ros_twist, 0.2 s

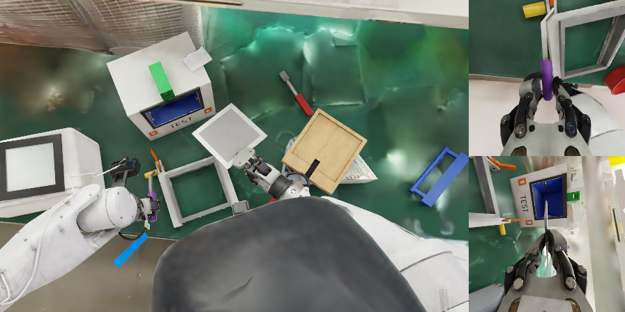R 342 -78 195, 85 51 -16, 22 -6 97, 4. L 309 176 105, 3 -18 -98, -16 -97 18, 20. Camera 179 -8 1038, 19 -7 -98, -34 -94 0

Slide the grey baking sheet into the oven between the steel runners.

right_twist: {linear: {x: 0.021, y: 0.086, z: -0.033}, angular: {x: -0.05, y: -0.08, z: -0.08}}
right_gripper: {position: 0.000}
left_twist: {linear: {x: 0.013, y: 0.085, z: -0.047}, angular: {x: 0.13, y: -0.21, z: -0.01}}
left_gripper: {position: 0.000}
